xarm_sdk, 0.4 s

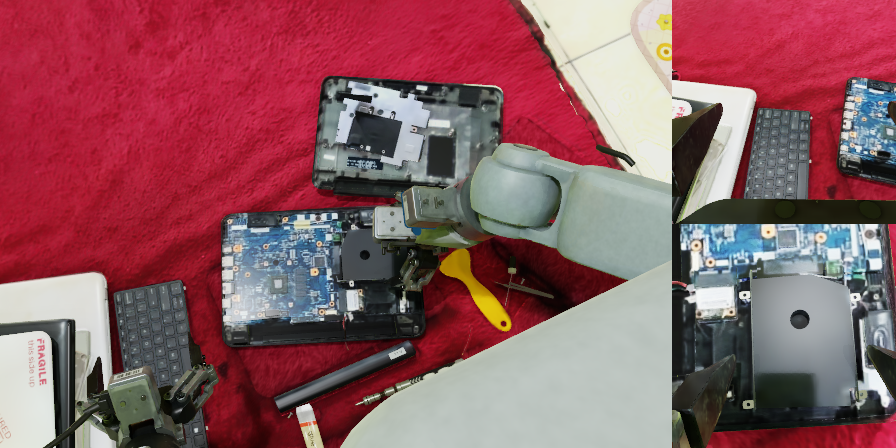R 317 -121 37, 17 39 -90, 93 -37 1, 86. L 302 198 226, 80 -14 -58, -16 -99 1, 101. Camera 101 56 1192, 23 -11 -97, -43 -90 0
right.set_servo_cartesian([317.0, -121.1, 37.0, 179.3, -25.2, 68.3])
right.set_gripper_position(719)
left.set_servo_cartesian([301.5, 198.3, 226.2, 179.2, -54.7, -8.8])
left.set_gripper_position(850)

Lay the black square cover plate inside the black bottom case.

right.set_servo_cartesian([320.2, -120.6, 33.6, 179.9, -24.9, 67.0])
right.set_gripper_position(732)
